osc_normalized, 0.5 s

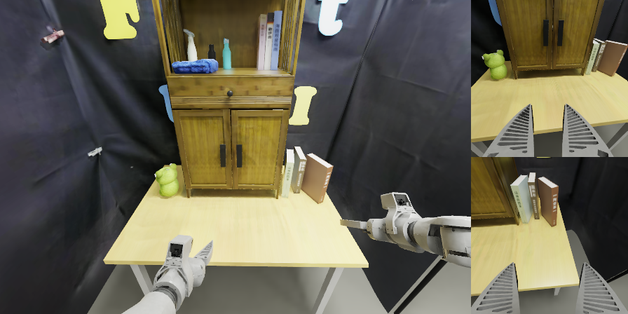R 518 -418 281, 71 -7 -70, -10 -99 -1, 119. L 452 140 265, 87 -12 -48, -13 -99 1, 59. Base. Camera 52 23 822, 87 0 -50, 0 -100 -1

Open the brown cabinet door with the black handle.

[0.155, -0.338, 0.452, -0.014, -0.121, -0.027, -0.98, 0.038, -0.156, 0.370, -0.019, -0.224, -0.061, 0.01, 0.000, 0.000, 0.000]
